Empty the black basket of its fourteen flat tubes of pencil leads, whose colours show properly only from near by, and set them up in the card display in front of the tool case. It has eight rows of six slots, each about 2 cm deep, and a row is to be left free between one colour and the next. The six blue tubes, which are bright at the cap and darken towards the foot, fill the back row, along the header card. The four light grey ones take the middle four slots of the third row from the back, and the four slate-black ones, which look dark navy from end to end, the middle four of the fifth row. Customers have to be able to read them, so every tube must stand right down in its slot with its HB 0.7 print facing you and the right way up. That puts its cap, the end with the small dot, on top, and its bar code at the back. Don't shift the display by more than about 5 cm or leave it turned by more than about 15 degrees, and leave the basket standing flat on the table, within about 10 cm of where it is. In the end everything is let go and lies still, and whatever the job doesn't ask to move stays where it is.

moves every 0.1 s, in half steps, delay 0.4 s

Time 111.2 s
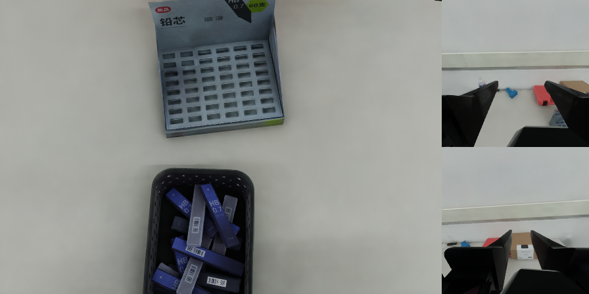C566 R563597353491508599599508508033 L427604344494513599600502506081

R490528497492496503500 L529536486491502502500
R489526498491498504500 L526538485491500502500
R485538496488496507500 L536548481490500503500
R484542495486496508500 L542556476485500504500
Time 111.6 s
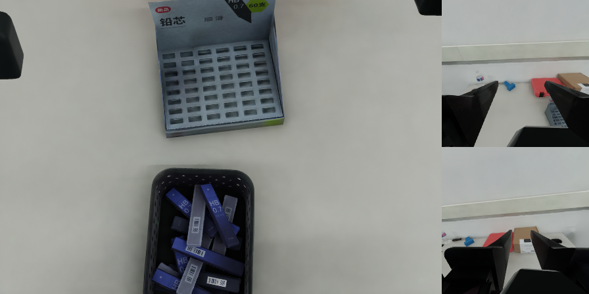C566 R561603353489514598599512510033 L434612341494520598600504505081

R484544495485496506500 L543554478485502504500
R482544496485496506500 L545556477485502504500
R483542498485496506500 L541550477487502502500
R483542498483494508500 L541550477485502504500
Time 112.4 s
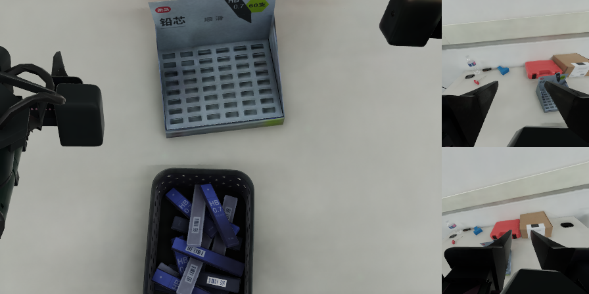C566 R555618352482529594597522512033 L450631332495536593600508502081

R485538496485496506500 L535544479487502502500
R485536496483496508500 L534542482487502502500
R482542496480496507500 L539548479484502505500
R488532497485498506500 L531536485487502502500
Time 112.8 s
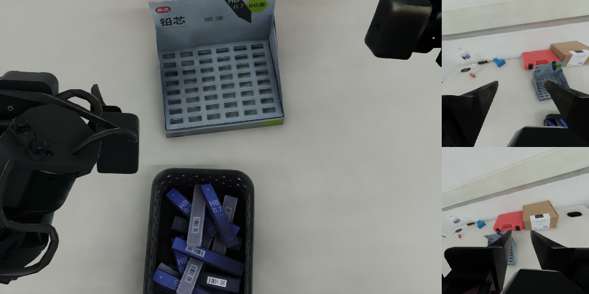C566 R552626351477539589595528512033 L458641328496545589599510500081

R486534498483498508500 L530538483487502502500
R482542496479496508500 L536548478484504505500
R481548494473496510500 L545554474481504504500
R481544494474498509500 L544552475481504504500
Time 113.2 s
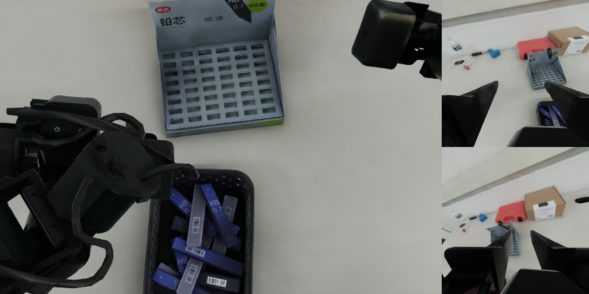C566 R549634350473548584593535510033 L465649324496554584599511498081

R484542495473498507500 L541550477479506505500
R484540495473498507500 L542546479480506503500
R485536496476498508500 L537544480480504503500
R485534496476498508500 L533542481481506504500
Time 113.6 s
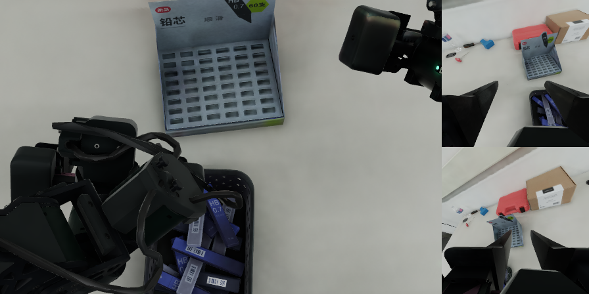C566 R546641349469556576591541508033 L471657321497561579599512495081

R488532497475498506500 L531538482481506504500
R490528497475500506500 L528538481480506503500
R492526496475500506500 L530534483480506503500
R491524494476500505500 L526532485480506503500
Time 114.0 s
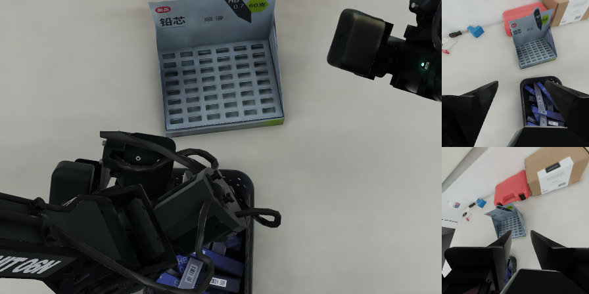C566 R542649348464568563588547500033 L480667316498573569598514489081

R490522497476498505500 L524530485480506503500
R492520496478500504500 L522528486480506503500
R493516498478500504500 L518524487481506504500
R495514496480500503500 L514522489482506503500
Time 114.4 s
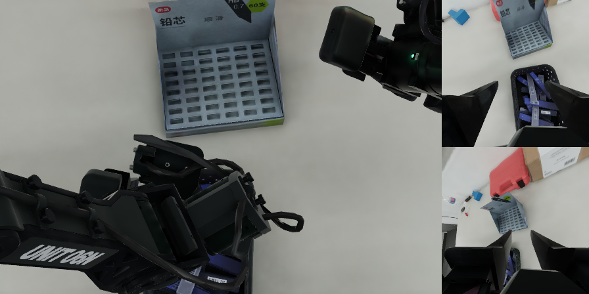C566 R540654347461576552586550493033 L485674313499580560598514483081

R497508500488500501500 L510514493488504501500
R499508498493502500500 L506510495488504501500
R499508498493502500500 L505510496490504503500
R499508498490500500500 L506512495491502502500
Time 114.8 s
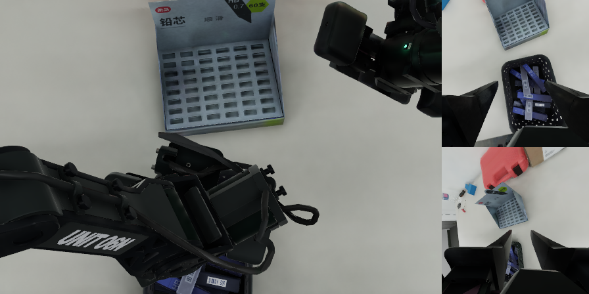C566 R538659347458582538585551484033 L490680310500588547597512478081

R500504500 L505508496
R499504498 L504508495497502502500
R499506498 L505510494
R497506500 L506510495496502501500
